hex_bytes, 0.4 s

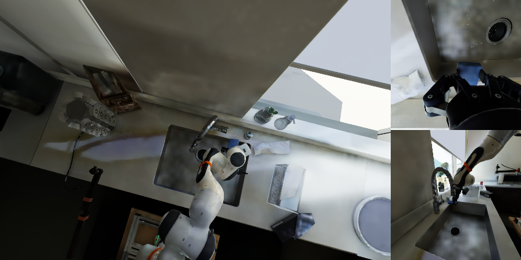R 227 1311 122, 8 97 21, -94 1 33, 51. Camera 1356, 0 98 19, 100 0 0

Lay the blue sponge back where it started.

C94A6469B82B7F889FE16
